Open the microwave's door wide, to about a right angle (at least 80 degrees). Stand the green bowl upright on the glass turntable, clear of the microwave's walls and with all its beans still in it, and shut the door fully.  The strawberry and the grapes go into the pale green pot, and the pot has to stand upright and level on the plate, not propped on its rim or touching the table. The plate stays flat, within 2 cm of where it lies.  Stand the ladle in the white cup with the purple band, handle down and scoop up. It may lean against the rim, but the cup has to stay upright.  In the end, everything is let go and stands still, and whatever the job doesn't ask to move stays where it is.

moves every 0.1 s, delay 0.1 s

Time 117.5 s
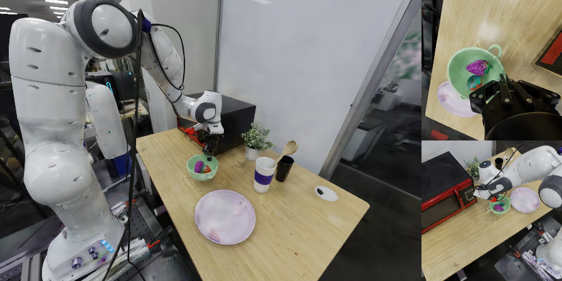C530 R498630418495599491545510589006e436491356

R518499453500494499493
R513497464501495498493
R512496464501495498493
R512495463501494498493
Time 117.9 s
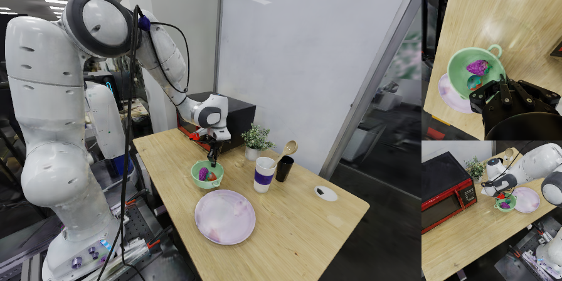C530 R503631406494599491540511591006e437490353

R514496457500493498493
R512496464500495498493
R513496462500494497493
R514496461500493497493
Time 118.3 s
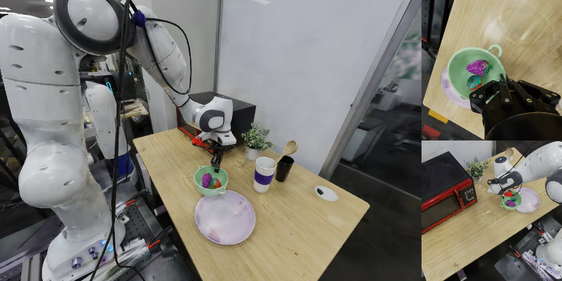C530 R507631396494599491536511593006e437489350

R516496455500492497493
R514496463500494497493
R515497461500494497493
R515497460500493497493
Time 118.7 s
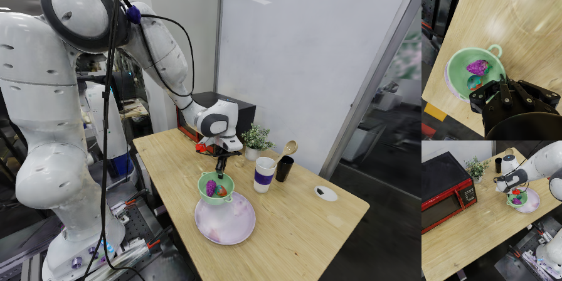C530 R511631385494599491530510595006e437488346

R516498455499493497493
R515506457499493497493
R513512464499494497493
R509514474499495497493
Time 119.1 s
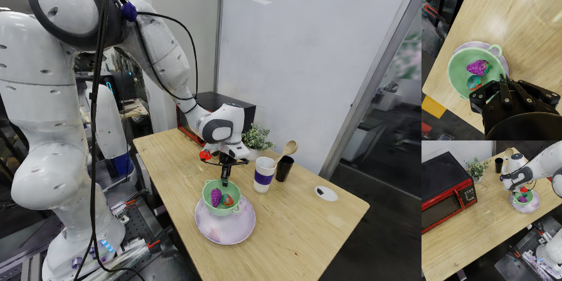C530 R515631374495599491525510596006e438488344

R507518485499496497493
R506521492499497498493
R505521495499498498493
R505519496
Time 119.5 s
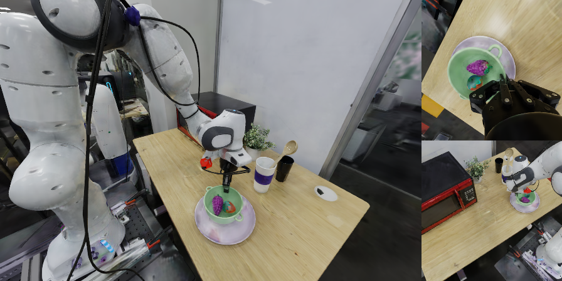C530 R516636370495600491523510597006e440489344

R506517496
R506514497
R507510497
R507510497
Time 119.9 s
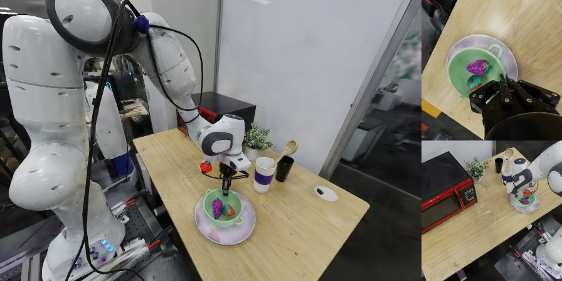C530 R516640369495599491523510597006e443490345

R507510498
R507510498
R507508498499499498521
R507506498499499498521
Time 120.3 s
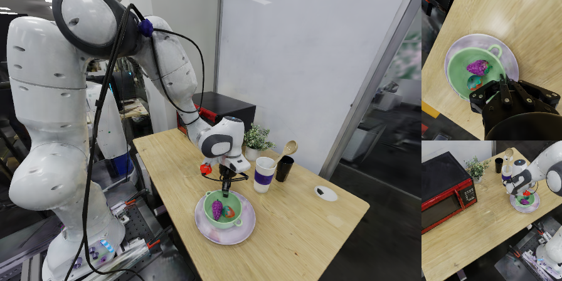C530 R516642369495599491523510597007e444491346

R508504498499499498521
R508503498499499498512
R508503498
R507503498
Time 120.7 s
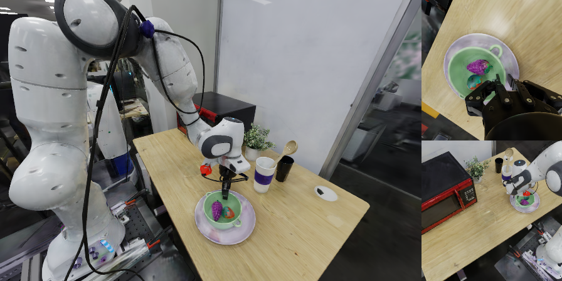C530 R516642369496600491522510597028e445492346

R505503498
R503502499
R502501500
hold
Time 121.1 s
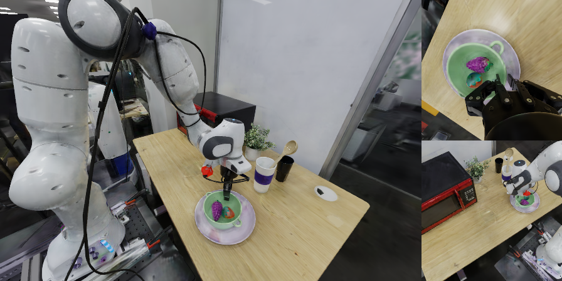C530 R517643369497599490521510597028e446492346

hold
hold
hold
hold
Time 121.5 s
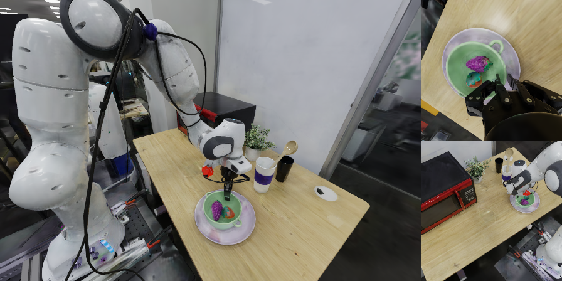C530 R518643369497599490521510597028e446492346

hold
hold
hold
hold
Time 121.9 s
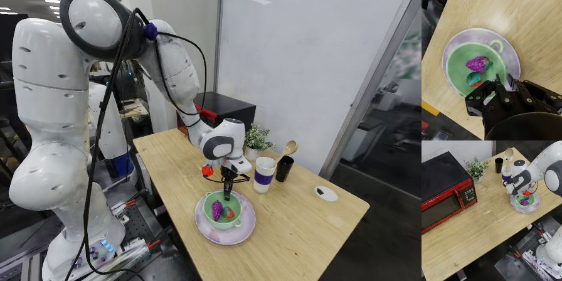C530 R518643369497599490522510597028e445492346

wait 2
R499491500
R499483500
R498465500
R496448499
R489442496500500500518
R483443493500500500518
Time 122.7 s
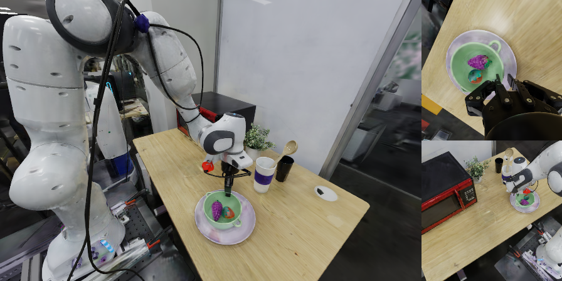C530 R519636370498600490522510597029e442490344

R476450490500500501533
R470458487500500501523
R468462486500500501531
R467463485500500501523
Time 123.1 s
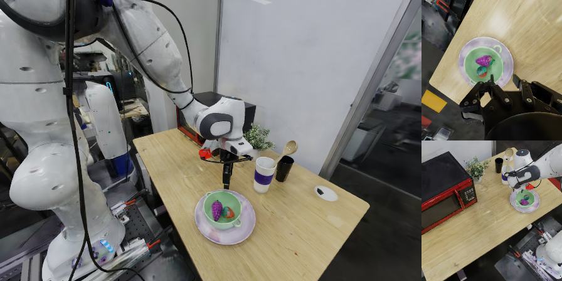C530 R516622368498600490522510597061e431484338

R470468487500500501522
R474473489500500501513
R480483492500500501505
R485491494
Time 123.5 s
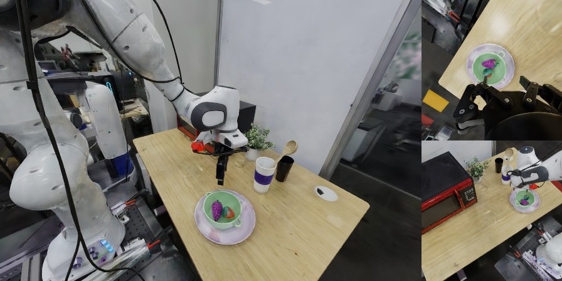C530 R510614366498600490522510597088e422481333

R488496495
R490498496
R491498496
R493497497
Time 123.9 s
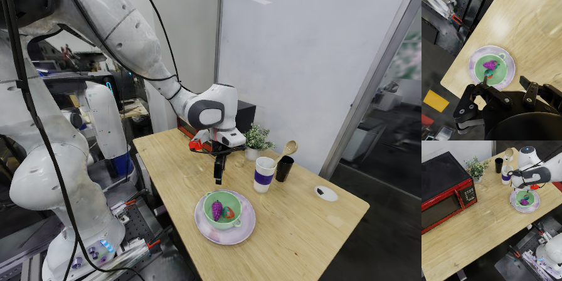C530 R509613365498600490522510597088e420480332

R495497498
R497497499
R499499499
hold
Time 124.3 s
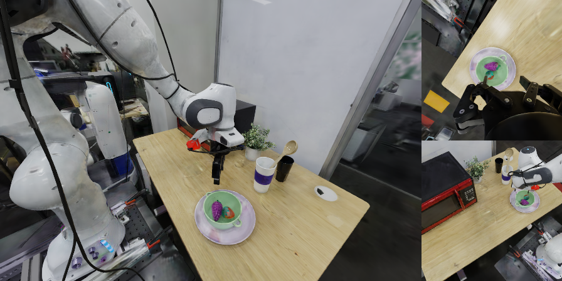C530 R507612364497599490522510597088e418480331

hold
hold
hold
hold
